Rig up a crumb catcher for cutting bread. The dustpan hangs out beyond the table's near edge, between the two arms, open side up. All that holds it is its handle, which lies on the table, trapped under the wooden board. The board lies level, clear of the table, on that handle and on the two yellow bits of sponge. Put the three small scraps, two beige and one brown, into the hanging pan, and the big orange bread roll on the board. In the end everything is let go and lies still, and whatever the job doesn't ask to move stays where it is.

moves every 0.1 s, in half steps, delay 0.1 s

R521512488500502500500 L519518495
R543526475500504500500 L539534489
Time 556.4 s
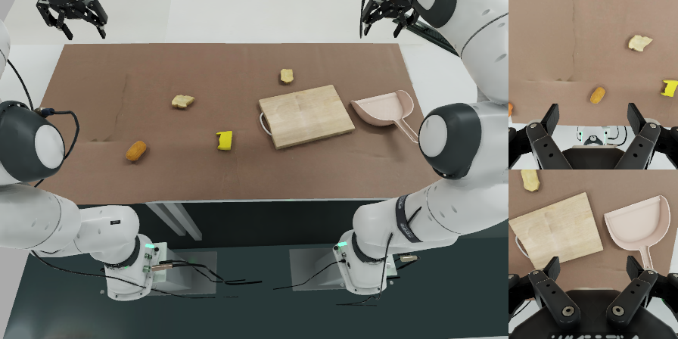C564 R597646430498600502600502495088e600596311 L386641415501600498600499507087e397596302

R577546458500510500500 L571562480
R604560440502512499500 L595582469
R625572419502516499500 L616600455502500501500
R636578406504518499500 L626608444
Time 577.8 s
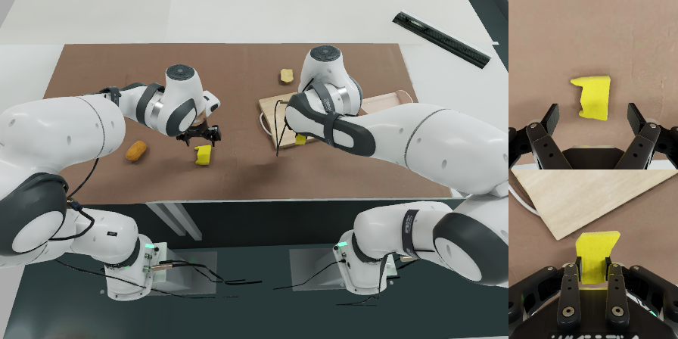C564 R541703377502600500598498478031e593596278 L456719376501600499600499498087e406596286

R315548498499492504490
R335570498501494502490
R357590503502494499490
R405602510
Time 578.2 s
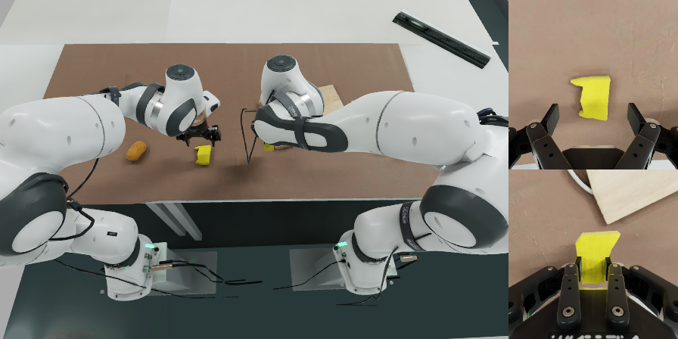C564 R515710374500600499598500482031e588596293 L456719376501600499600499498087e406596286

R441606512
R469590517
R484572517
R490552515
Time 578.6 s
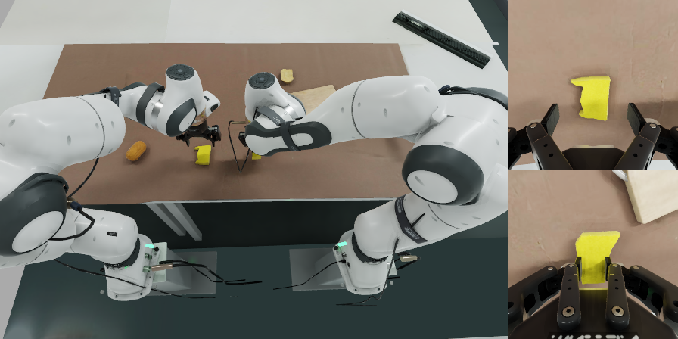C564 R507725374500600497599499483031e585597308 L456719376501600499600499498087e406596286

R492538515506498500490
R494526514508498500490
R496522514508498500490
R497516513508498498490
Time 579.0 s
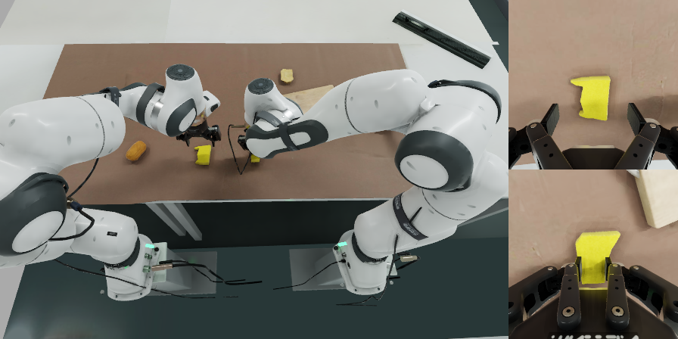C564 R506730374499600496599500483031e584599314 L456719376501600499600499498087e406596286

R497512511508498498490
R497510511508498498490
R495508512508500500490
R495506512508500500490
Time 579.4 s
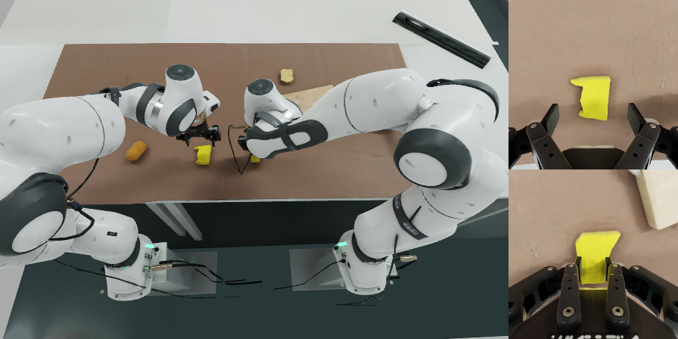C564 R506731374500600496599500483031e583599315 L456719376501600499600499498087e406596286

R496506509508498498490
R497506503
R498504501
hold
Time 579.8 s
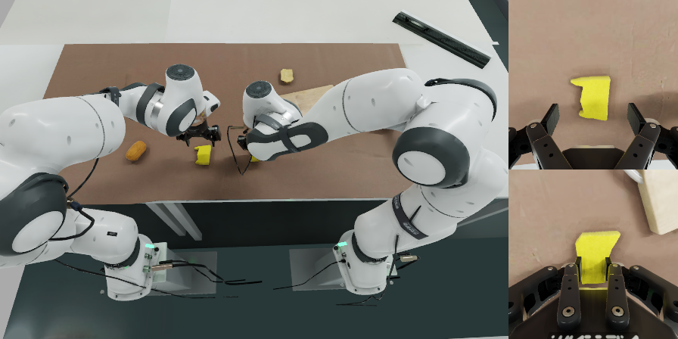C564 R506732375501600499599499484031e583599316 L456719376501600499600499498087e406596286

hold
hold
hold
R502498499500500500540
R502498499500500500540
